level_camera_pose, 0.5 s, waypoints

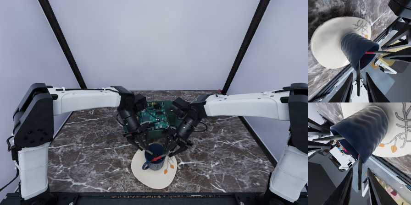R 52 463 233, -59 62 -52, 74 67 -5, 30. L -46 464 257, 44 70 -56, 73 -64 -23, 29. Camera 578, -1 65 76, 100 1 0
R513616308441562448574567495030 L488616314544570444573436477029

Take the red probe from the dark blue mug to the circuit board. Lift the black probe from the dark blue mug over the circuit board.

R513614308441562448574567495000 L488614314544570444573436477000
